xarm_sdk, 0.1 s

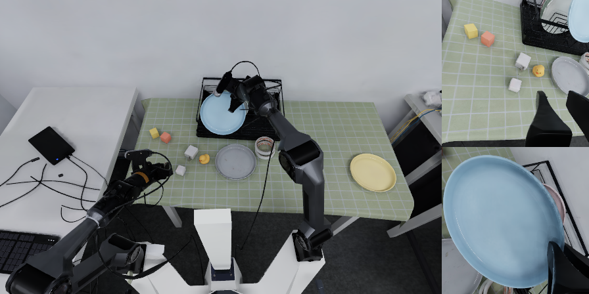R 516 -97 287, 61 17 -77, 71 -54 45, 5. L 259 182 224, 70 -31 -64, -17 -95 28, 29. Camera -177 -19 978, 55 -1 -83, -6 -100 -3
right.set_servo_cartesian([515.7, -97.3, 287.3, 150.0, -26.9, 67.3])
right.set_gripper_position(43)
left.set_servo_cartesian([258.6, 182.0, 224.2, 156.6, -45.7, 7.1])
left.set_gripper_position(244)

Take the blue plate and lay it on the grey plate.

right.set_servo_cartesian([486.1, -94.0, 253.3, 160.9, -26.4, 63.3])
right.set_gripper_position(0)
left.set_servo_cartesian([283.3, 145.8, 228.5, 157.2, -41.2, 5.1])
left.set_gripper_position(235)
